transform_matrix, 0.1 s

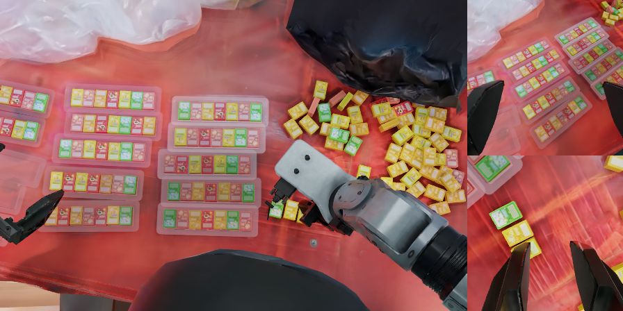R 246 -41 37, 16 31 -94, 91 -40 2, 30. L 152 276 180, 74 -32 -59, -35 -93 5, 82. Camera 103 27 799, 21 6 -98, 29 -96 0
right matrix: 0.372 0.915 0.158 0.246 0.863 -0.404 0.305 -0.041 0.343 0.023 -0.939 0.037; gripper: 0.030
left matrix: 0.570 -0.355 0.741 0.152 -0.171 -0.933 -0.316 0.276 0.804 0.053 -0.593 0.180; gripper: 0.082

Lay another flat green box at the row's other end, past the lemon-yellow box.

right matrix: 0.543 0.806 0.237 0.260 0.756 -0.591 0.281 -0.045 0.367 0.026 -0.930 0.044
left matrix: 0.570 -0.356 0.741 0.152 -0.171 -0.933 -0.316 0.276 0.804 0.054 -0.593 0.180
